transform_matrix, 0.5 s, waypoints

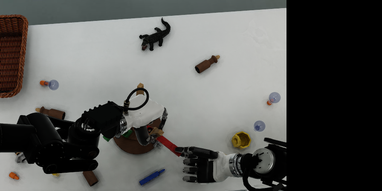R 278 -90 91, 72 70 -1, -2 0 -100, 13, tips -66 120 166, -74 160 184, -68 118 134, -87 121 123, -107 124 112. L 321 -48 129, -39 -44 -81, 77 -64 -2, 12, tips 29 118 189, 31 168 199, 38 127 148, 59 132 142, 80 136 135. Camera 102 10 931, 37 -3 -93, -9 -100 0
right matrix: 0.696 -0.018 0.718 0.278 -0.718 -0.002 0.696 -0.090 -0.012 -1.000 -0.014 0.091; gripper: 0.013; thumb: -0.066 0.120 0.166; index: -0.074 0.160 0.184; middle: -0.068 0.118 0.134; ring: -0.087 0.121 0.123; little: -0.107 0.124 0.112
left matrix: 0.506 0.768 -0.393 0.321 0.629 -0.640 -0.442 -0.048 -0.590 -0.024 -0.807 0.129; gripper: 0.012; thumb: 0.029 0.118 0.189; index: 0.031 0.168 0.199; middle: 0.038 0.127 0.148; ring: 0.059 0.132 0.142; little: 0.080 0.136 0.135

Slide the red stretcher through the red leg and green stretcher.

right matrix: 0.698 -0.033 0.715 0.295 -0.716 0.003 0.699 -0.073 -0.025 -0.999 -0.022 0.091; gripper: 0.000
left matrix: 0.504 0.767 -0.397 0.320 0.630 -0.641 -0.439 -0.048 -0.591 -0.029 -0.806 0.129; gripper: 0.000; thumb: 0.029 0.117 0.189; index: 0.031 0.169 0.199
